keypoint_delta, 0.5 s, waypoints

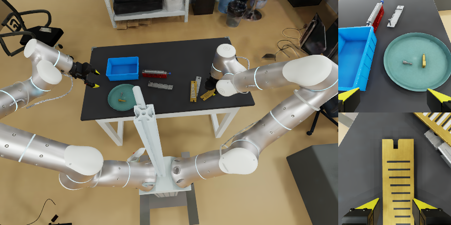R 284 1015 726, 0 100 0, -59 0 81, 42. L -480 874 730, 49 85 18, 11 15 -98, 85. Camera 1036, -2 88 48, 100 2 0

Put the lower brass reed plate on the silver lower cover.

R500507498476500533526500466 L500500500500500500499500500
